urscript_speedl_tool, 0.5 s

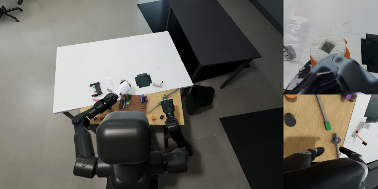R 181 959 441, -1 87 49, -35 -47 81, 28, tips -22 106 164, -24 154 181, -27 98 112, -46 102 113, -63 103 107. L -131 993 625, -15 76 63, 94 -9 34, 53, tips 47 100 159, 49 174 163, 42 111 102, 62 113 95, 77 117 89. Camera 1125, 1 88 47, 100 -2 0

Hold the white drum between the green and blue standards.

speedl(in_tool([0.000, 0.000, 0.000, 0.00, 0.00, 0.00]), a=5) # right
rq_move(135) # right
set_thumb([0.000, 0.000, 0.000]) # right
set_index([0.000, 0.000, 0.000]) # right
set_middle([0.000, 0.000, 0.000]) # right
set_ring([0.000, 0.000, 0.000]) # right
set_little([0.000, 0.000, 0.000]) # right
speedl(in_tool([-0.063, 0.055, -0.110, -0.58, -0.49, -0.51]), a=5) # left
rq_move(243) # left
set_thumb([0.000, 0.000, 0.000]) # left
set_index([0.000, 0.000, 0.000]) # left
set_middle([0.000, 0.000, 0.000]) # left
set_ring([0.000, 0.000, 0.000]) # left
set_little([0.000, 0.000, 0.000]) # left
